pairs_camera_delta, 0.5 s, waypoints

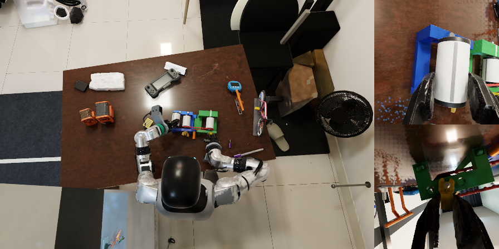R 118 54 1044, -4 -58 81, -96 -20 -19, 13. L -62 -14 1053, 56 -32 76, 77 -12 -62, 40. Camera 1078, -1 -31 -95

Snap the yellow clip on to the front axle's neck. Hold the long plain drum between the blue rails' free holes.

R: position x=-3 y=+0 z=-6 rotation rx=-0.6 ry=-0.2 rz=-0.3 grip=-13 | L: position x=+0 y=+0 z=+0 grip=-40
